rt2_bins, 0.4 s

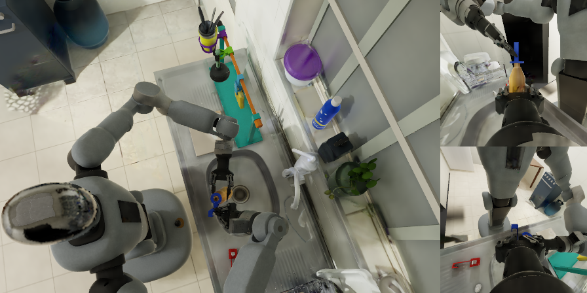R 354 -58 262, -47 43 -77, 36 89 27, 4. L 392 -14 161, -35 -89 -30, -89 42 -20, 53. Camera 347 -166 1444, 8 28 -96, 96 -29 0

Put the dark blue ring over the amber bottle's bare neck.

0 126 129 128 128 128 128 255 128 127 128 128 128 128 224
